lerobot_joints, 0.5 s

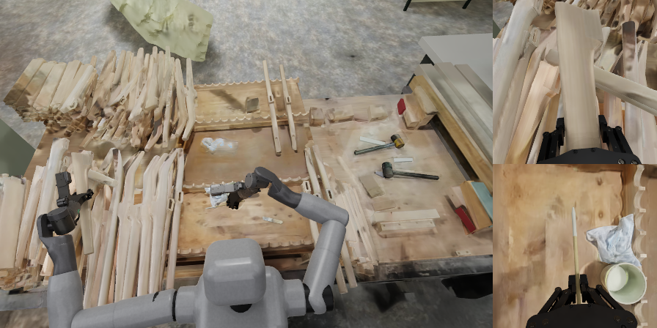R joints 81 30 -71 -97 21 58 66, 414 43 140, 9 48 -88, 99 8 14, 6. L joints 61 81 -82 -88 -85 58 6, 450 649 236, 75 26 -60, 28 -96 -7, 45. Camera -95 -15 1206, 56 -3 -83, -5 -100 0
{"right_j1.pos": 81.5, "right_j2.pos": 30.0, "right_j3.pos": -71.1, "right_j4.pos": -97.3, "right_j5.pos": 21.2, "right_j6.pos": 57.7, "right_j7.pos": 65.7, "right_grip.pos": 9, "left_j1.pos": 61.1, "left_j2.pos": 81.4, "left_j3.pos": -82.1, "left_j4.pos": -88.1, "left_j5.pos": -85.1, "left_j6.pos": 57.9, "left_j7.pos": 5.6, "left_grip.pos": 63}

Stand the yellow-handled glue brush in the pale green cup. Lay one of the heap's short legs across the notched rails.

{"right_j1.pos": 101.2, "right_j2.pos": 30.9, "right_j3.pos": -88.7, "right_j4.pos": -82.6, "right_j5.pos": 18.2, "right_j6.pos": 50.5, "right_j7.pos": 75.9, "right_grip.pos": 0, "left_j1.pos": 55.7, "left_j2.pos": 84.7, "left_j3.pos": -86.3, "left_j4.pos": -94.1, "left_j5.pos": -109.0, "left_j6.pos": 64.0, "left_j7.pos": 26.0, "left_grip.pos": 0}
